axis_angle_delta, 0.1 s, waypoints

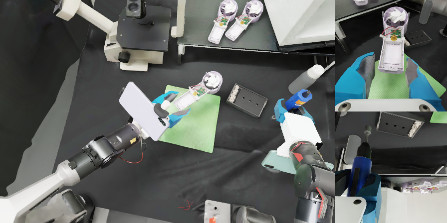R 331 -353 221, 74 -12 -66, 14 99 -3, 31. L 339 -42 158, 62 -65 -44, -72 -70 1, 43. Camera 58 -14 881, 33 2 -94, 7 -100 0

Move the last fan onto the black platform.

right position: 0.7 -5.5 0.0; rotation: 0.06 0.12 -0.99 8.7; gripper: 0.0
left position: 2.2 1.4 5.6; rotation: 0.08 0.00 1.00 4.2; gripper: 0.0
